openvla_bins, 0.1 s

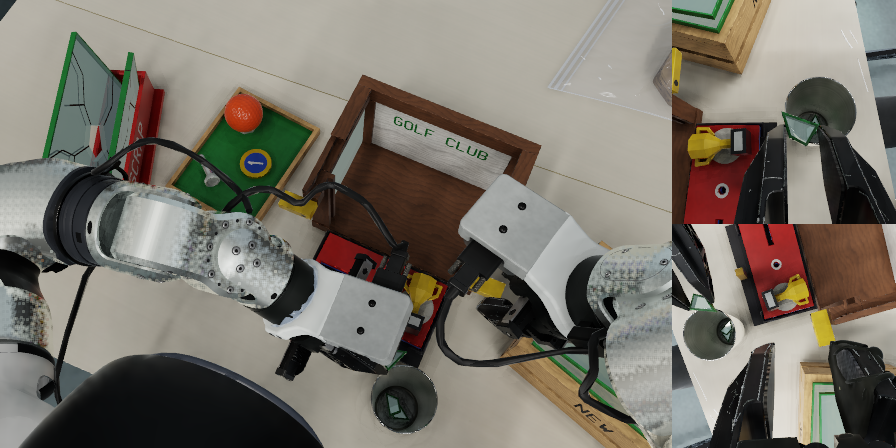R 126 52 505, -32 7 94, 64 -71 28, 32. L 38 108 546, 66 52 55, -41 85 -31, 18. Camera 681, 0 -36 -93

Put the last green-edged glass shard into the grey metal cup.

128 128 128 128 128 128 98 132 134 129 127 130 130 38
